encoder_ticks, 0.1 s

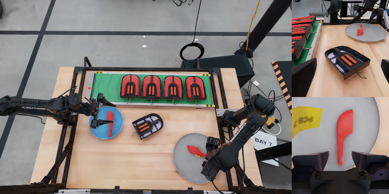R joints 54 94 60 -63 0 -112, -195 -315 66, 13 -5 -99, 96 -24 13, 53. L joints 3 34 15 3 8 3, -11 177 187, -9 -96 -27, -100 10 -1, 79. Camera -299 3 1034, 41 1 -91, 1 -100 0
2663,3121,2725,1328,2048,771,53,2084,2438,2221,2086,2140,2080,79

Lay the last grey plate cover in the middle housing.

2662,3145,2697,1372,2048,770,45,2084,2438,2221,2086,2140,2080,80
